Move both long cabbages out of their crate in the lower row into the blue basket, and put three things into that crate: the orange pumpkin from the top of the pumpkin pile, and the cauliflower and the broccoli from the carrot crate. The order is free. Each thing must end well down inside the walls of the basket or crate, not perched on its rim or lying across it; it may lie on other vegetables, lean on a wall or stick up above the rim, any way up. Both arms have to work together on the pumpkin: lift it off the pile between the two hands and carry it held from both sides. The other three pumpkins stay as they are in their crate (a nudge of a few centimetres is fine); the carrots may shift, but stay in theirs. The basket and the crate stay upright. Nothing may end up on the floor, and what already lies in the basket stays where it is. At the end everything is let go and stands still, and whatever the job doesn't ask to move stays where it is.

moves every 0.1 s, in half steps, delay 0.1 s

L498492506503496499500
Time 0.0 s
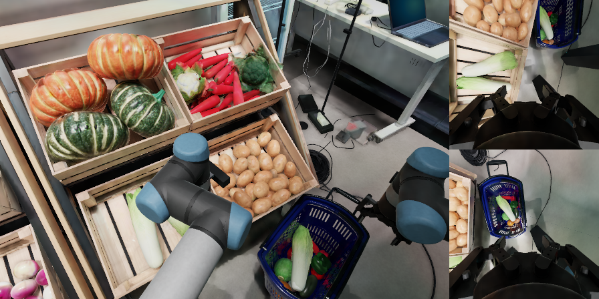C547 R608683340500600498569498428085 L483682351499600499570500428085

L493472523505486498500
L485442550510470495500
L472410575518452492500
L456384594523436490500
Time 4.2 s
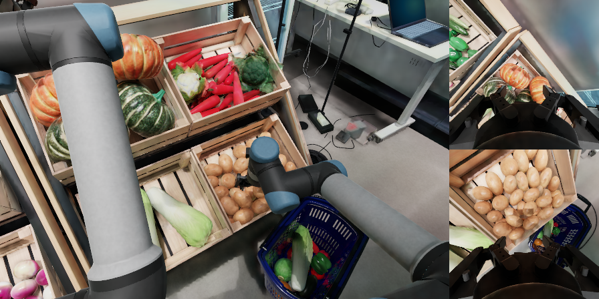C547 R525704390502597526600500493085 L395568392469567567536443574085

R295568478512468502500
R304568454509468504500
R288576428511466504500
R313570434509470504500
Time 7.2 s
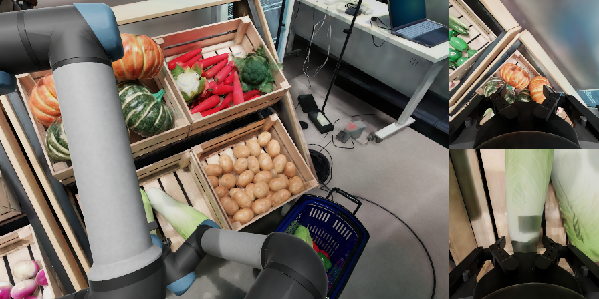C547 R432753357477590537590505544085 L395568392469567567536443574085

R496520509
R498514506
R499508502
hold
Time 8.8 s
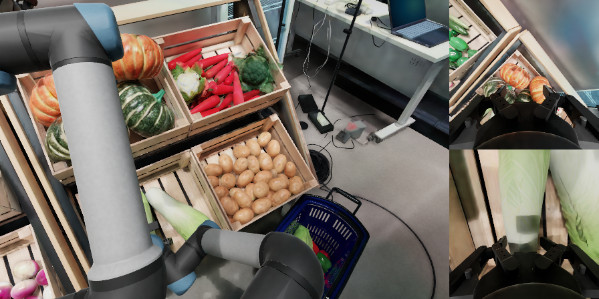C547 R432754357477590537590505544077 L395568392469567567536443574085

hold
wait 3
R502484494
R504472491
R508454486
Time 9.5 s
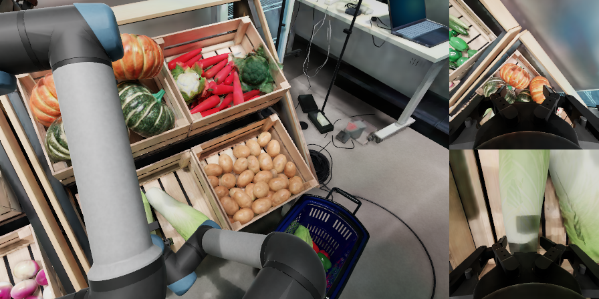C547 R433752356477590537590505544077 L395568392469567567536443574085

R509444482
R513420471
R513404464
R518388458
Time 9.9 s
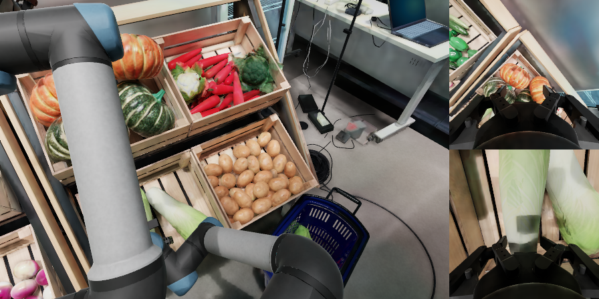C547 R435739352477590537590505544077 L395568392469567567536443574085

R520384458
R539386465498506499490
R554390476496512499490
R580404492493518495490
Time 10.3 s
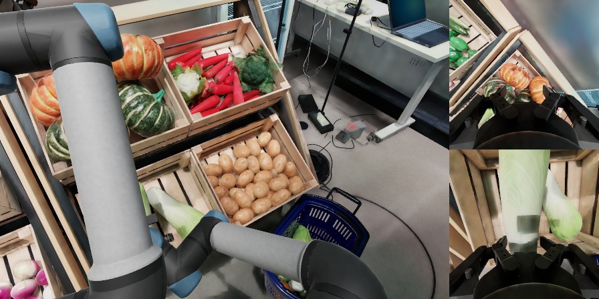C547 R441719346479591536591505541077 L395568392469567567536443574085

R593414503493522495490
R605424512492526493490
R604424514491528495490
R606426514489528494490
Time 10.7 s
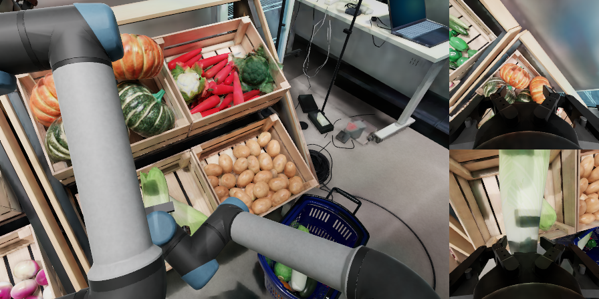C547 R459704347488593534596503527077 L395568392469567567536443574085

R606428514491526495490
R606428514492526493490
R606428514492526493490
R606426514491528495490
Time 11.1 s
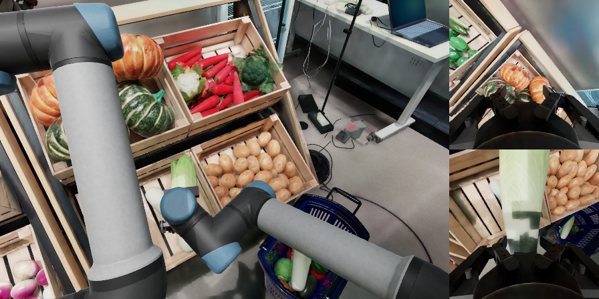C547 R478692349497595530599500511077 L395568392469567567536443574085

R604424514491526495490
R603424515491526495490
R603424515491526495490
R603424515491528495490
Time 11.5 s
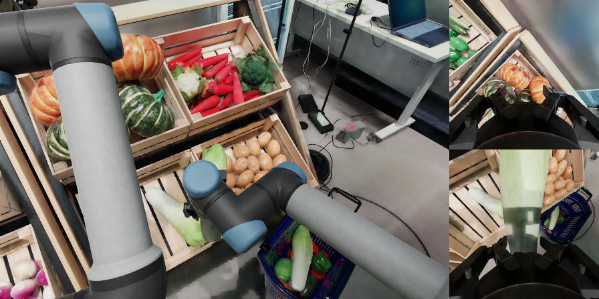C547 R497679351505597523600496494076 L395568392469567567536443574085

R603422515491528495490
R603422515491526495490
R603422515491526495490
R604424514491526495490
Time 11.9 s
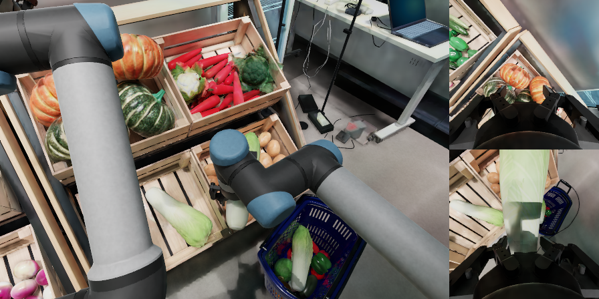C547 R516666354513598516597491479076 L395568392469567567536443574085

R604424514491528495490
R567450510497518497490
R528476506501508498490
R499496502
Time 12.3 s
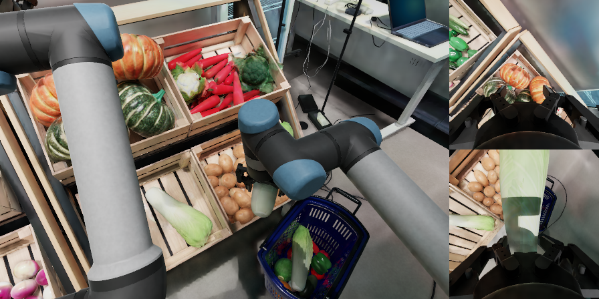C547 R529656355517598510594487468076 L395568392469567567536443574085

hold
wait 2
R503508508
R514536526498502499490
R530578552499506497490
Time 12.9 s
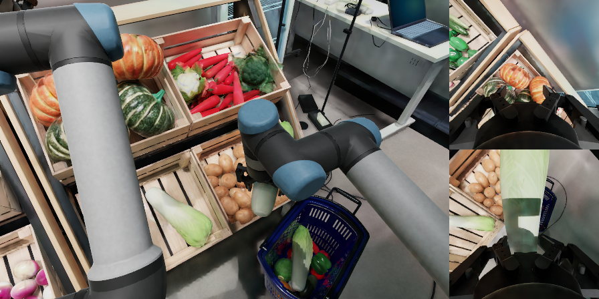C547 R529658357517598511594487467076 L395568392469567567536443574085

R547622573497510497490
R569660584495514496490
R590690583493516495490
R612710570493516495490
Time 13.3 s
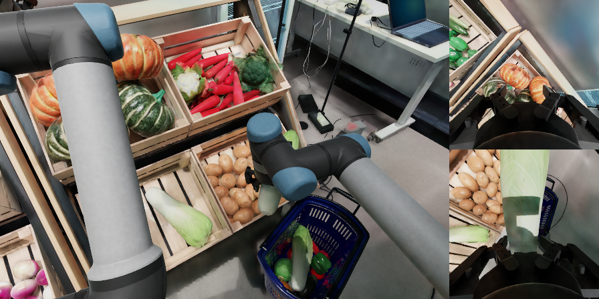C547 R541684371520598507590485460075 L395568392469567567536443574085

R629718549493516495490
R639720523491518495490
R641712495491518495490
R635696470491518496490
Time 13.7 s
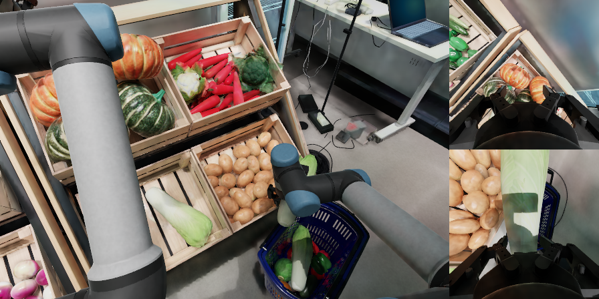C547 R564723377523597501585480451075 L395568392469567567536443574085

R624672449493516497490
R605644437493514497490
R584614436494512498490
R562584444494508498490
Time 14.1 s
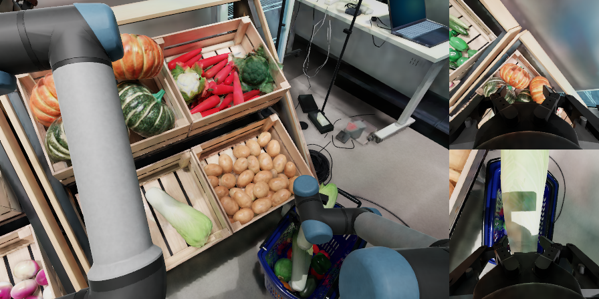C547 R584750367525597496580477444075 L395568392469567567536443574085

R538552463496506500490
R518524481
R505508493
R501506496
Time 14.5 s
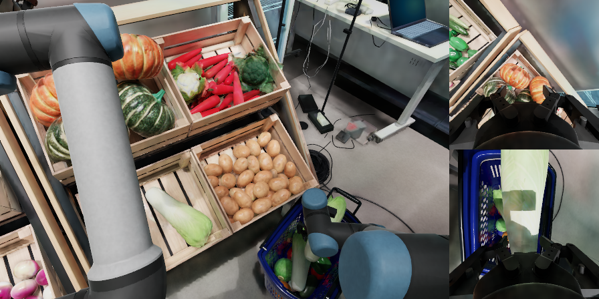C547 R589755363524597494579476443075 L395568392469567567536443574085

R501504496
R501504496
R501504496
hold
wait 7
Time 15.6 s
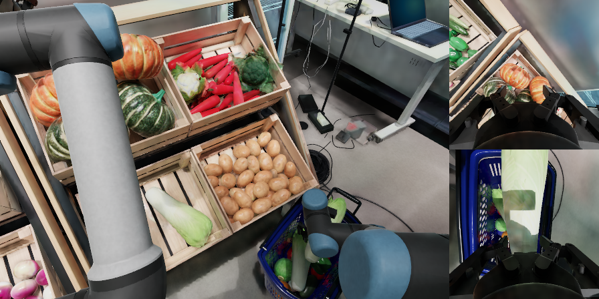C547 R589756363524597493579476443074 L395568392469567567536443574085

hold
hold
R500500500500500500460
R500500500500500500460
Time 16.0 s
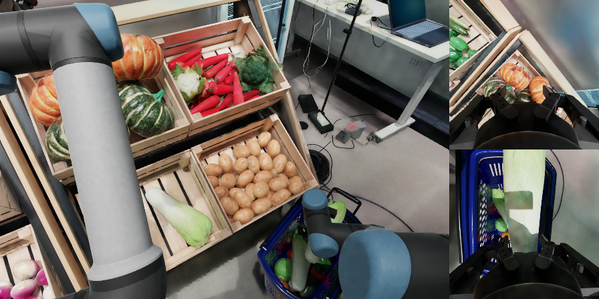C547 R589756363524597493579476443071 L395568392469567567536443574085

R499510502500500500460
R500536504
R502574507
R502612507
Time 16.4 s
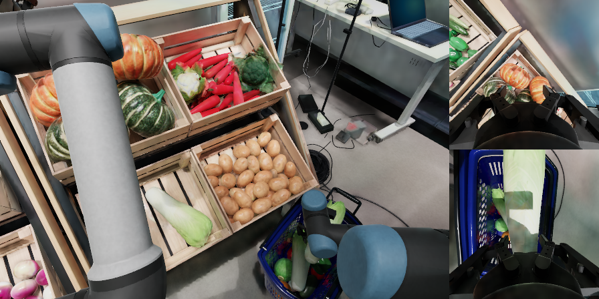C547 R589762364524597493579476443071 L395568392469567567536443574085

R503640499
R501656485
R501658470
R500654460
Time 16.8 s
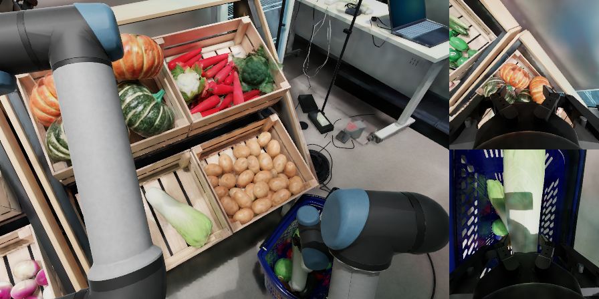C547 R590789362524597493579476443071 L395568392469567567536443574085

R499640451
R499618446
R499588452
R499554468
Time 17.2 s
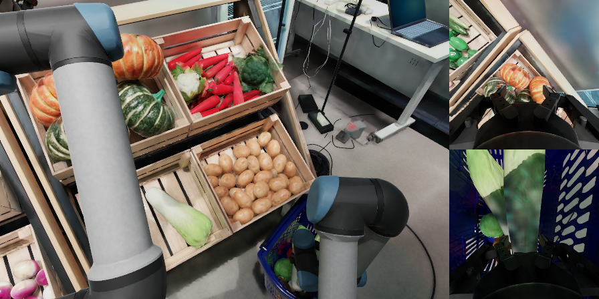C547 R589811353524597493579476443071 L395568392469567567536443574085

R500524487
R500504496
R500500500
hold
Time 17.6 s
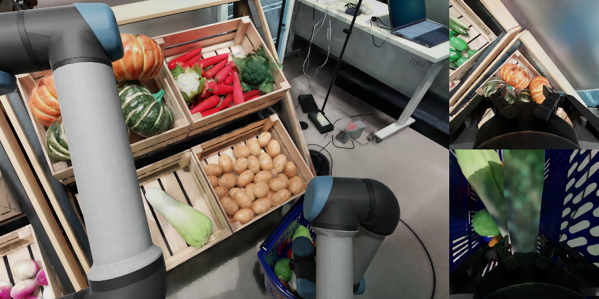C547 R589814351524597493579476443071 L395568392469567567536443574085

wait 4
R499502502
R499504502
R499506502
R500500500
R500500500
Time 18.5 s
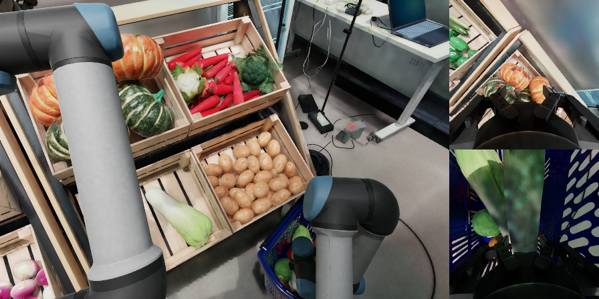C547 R589815351524597493578476443071 L395568392469567567536443574085

hold
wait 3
R500502500500500500514
R500502500500500500514
R500500500500500500514
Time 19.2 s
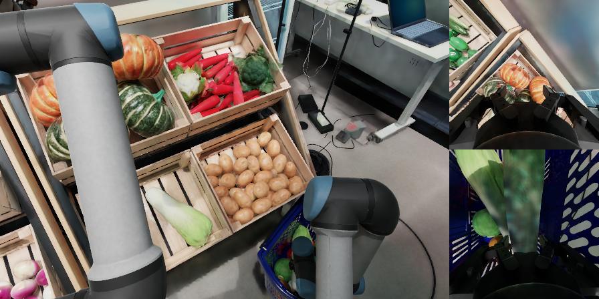C547 R589815351524597493578476443076 L395568392469567567536443574085

R500500500500500500508
R498486499
R496474500
R495454502
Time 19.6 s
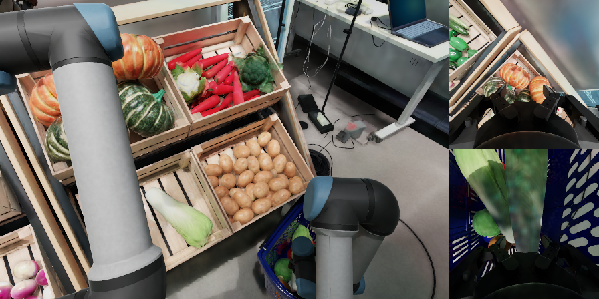C547 R589813351524597493578476443084 L395568392469567567536443574085

R492446503
R490420503
R486404503
R478386507502498501500
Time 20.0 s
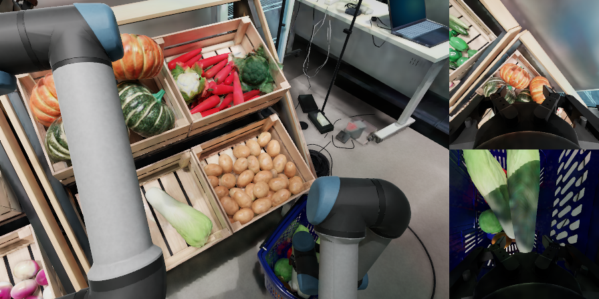C547 R588800352524597493578476443084 L395568392469567567536443574085

R471382508502494501500
R455386513504486501500
R442392517504482501500
R428402522506476502500
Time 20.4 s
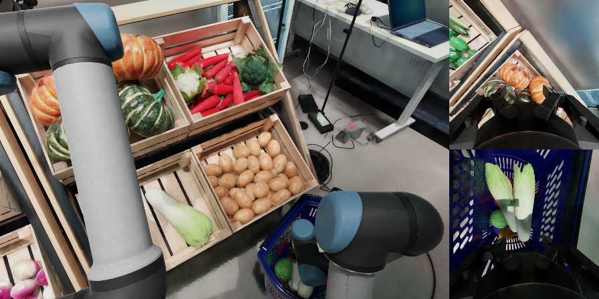C547 R581780354524597496582477448084 L395568392469567567536443574085

R422404526507472503500
R417406527507470503500
R417406527507470503500
R419406527507472503500
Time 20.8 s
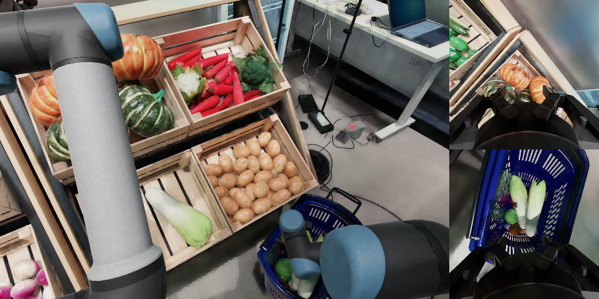C547 R566763358523597504591480463084 L395568392469567567536443574085

R419406527507470503500
R419404527507472505500
R418406525507470505500
R418406525507472503500
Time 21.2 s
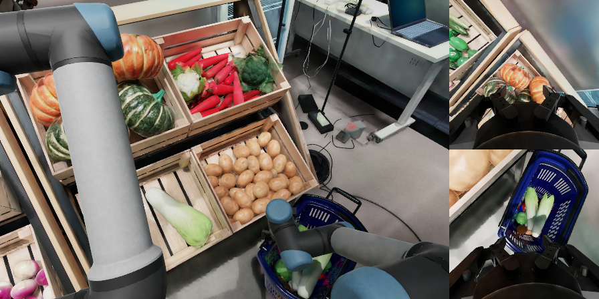C547 R552747363519598511596484479084 L395568392469567567536443574085

R418406525507470503500
R418404525507472503500
R418404525507470503500
R418404525507470503500
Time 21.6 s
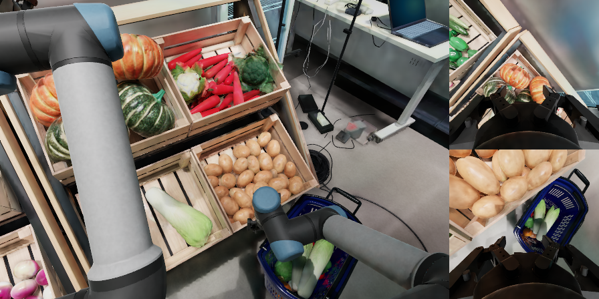C547 R537730367515597519599486496084 L395568392469567567536443574085

R418406525507470503500
R418404525507472505500
R418404525507472503500
R447436516506482502500
